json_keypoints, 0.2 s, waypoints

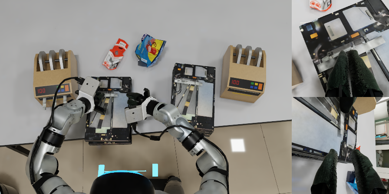R 372 35 112, 53 70 -48, 61 9 79, 18. L 393 141 92, 62 -32 -72, -46 -89 -1, 0. Camera 13 -7 944, 40 -2 -92, -2 -100 1
{"right": {"points": [309.0, -48.7, 170.2, 360.6, 33.4, 97.1, 383.6, 36.8, 126.9]}, "left": {"points": [318.3, 178.7, 178.3, 388.1, 131.8, 92.1, 397.3, 149.5, 92.3]}}

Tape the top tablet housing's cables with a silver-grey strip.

{"right": {"points": [287.7, -50.6, 171.6, 347.7, 30.6, 103.9, 375.3, 21.8, 128.6]}, "left": {"points": [316.9, 177.1, 174.4, 384.8, 131.2, 86.3, 394.1, 148.9, 86.4]}}
